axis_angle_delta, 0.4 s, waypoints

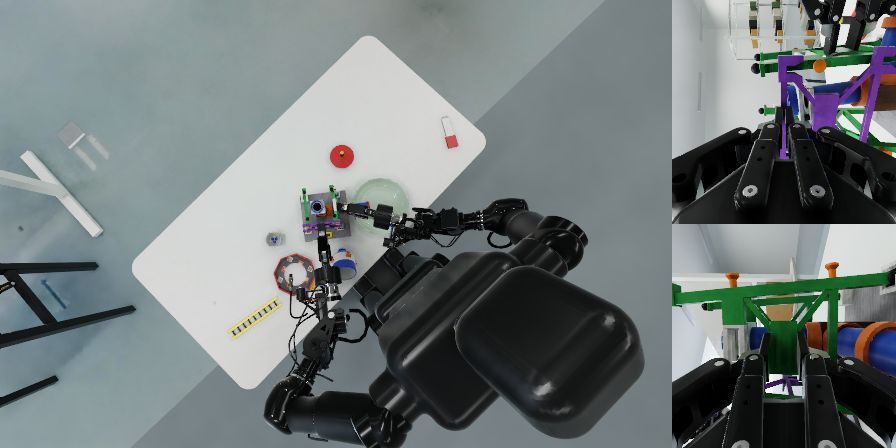R 389 -24 128, 83 55 -5, -3 -4 -100, 23. L 371 61 200, 80 -58 -11, -9 7 -99, 5. Camera 274 85 1173, 8 -6 -99, -69 -73 -1

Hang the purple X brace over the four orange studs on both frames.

right position: 0.0 0.0 0.0; rotation: -0.85 0.46 0.27 0.1; gripper: 0.0
left position: -0.1 -0.2 -0.5; rotation: -0.88 0.32 0.36 0.2; gripper: 0.0
